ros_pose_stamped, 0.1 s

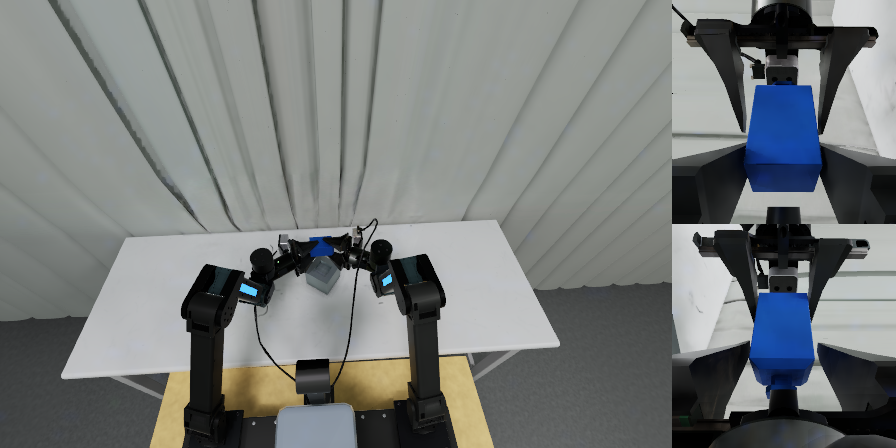R 466 -34 210, 46 89 -1, 1 1 100, 62. L 463 -1 208, 52 -85 -1, -2 0 -100, 46. Camera -97 -37 1002, 64 -3 -77, -5 -100 0
right_pose: {position: {x: 0.4662, y: -0.0342, z: 0.2097}, orientation: {x: 0.169, y: 0.691, z: 0.684, w: 0.163}}
right_gripper: {position: 0.0624}
left_pose: {position: {x: 0.4630, y: -0.0013, z: 0.2078}, orientation: {x: -0.198, y: 0.682, z: -0.679, w: 0.186}}
left_gripper: {position: 0.0455}

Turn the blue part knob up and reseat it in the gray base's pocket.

right_pose: {position: {x: 0.4672, y: -0.0342, z: 0.2079}, orientation: {x: 0.175, y: 0.691, z: 0.682, w: 0.162}}
right_gripper: {position: 0.0328}
left_pose: {position: {x: 0.4630, y: -0.0012, z: 0.2078}, orientation: {x: -0.198, y: 0.682, z: -0.679, w: 0.185}}
left_gripper: {position: 0.0333}
